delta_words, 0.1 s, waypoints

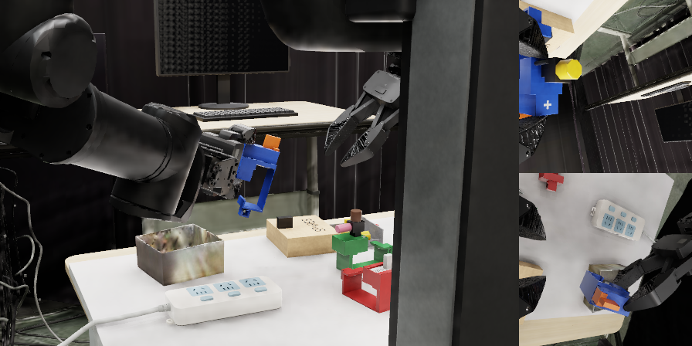R 133 207 1077, -67 72 -20, -53 -26 81, 40. L -25 212 1062, 28 16 95, 29 -95 7, 60. Camera 400, 0 21 98, 100 0 0

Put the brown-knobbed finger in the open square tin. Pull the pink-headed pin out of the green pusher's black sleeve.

R right 29 down 23 near 3 tipnear 7 cw 2 open 1 L right 4 down 14 near 8 tipnear 1 cw 4 tipleft 9 close 41
